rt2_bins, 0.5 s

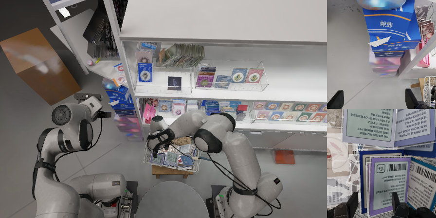R 286 125 54, -37 4 -93, -92 10 37, 54. L 350 405 535, 48 1 -88, -1 -100 -1, 89. Camera -84 42 1379, 49 3 -87, 5 -100 -1

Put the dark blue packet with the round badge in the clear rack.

0 127 128 119 128 128 129 101 128 128 128 128 128 128 1
